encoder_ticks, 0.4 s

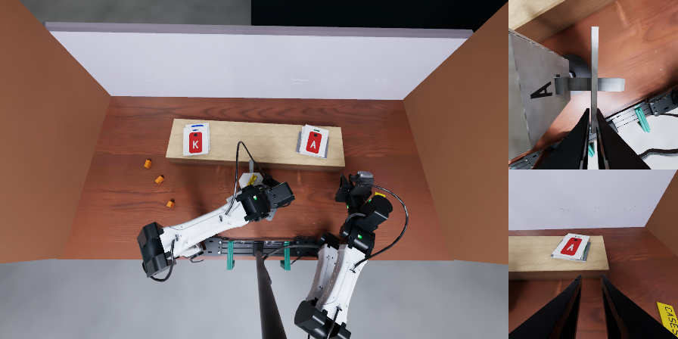R joints -31 28 24 -20 -26 -12, 246 -314 206, 93 -5 -37, -5 -100 1, 27. L joints -61 86 75 -68 -8 -35, 151 -10 173, 22 -12 -97, -47 -88 1, 7. Camera 23 32 896, 34 -1 -94, 1 -100 1
1699,2371,2324,1818,1751,1913,27,1349,3021,2904,1276,1963,1648,7

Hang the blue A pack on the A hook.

1699,2371,2324,1818,1751,1913,28,1355,3014,2893,1283,1964,1658,0
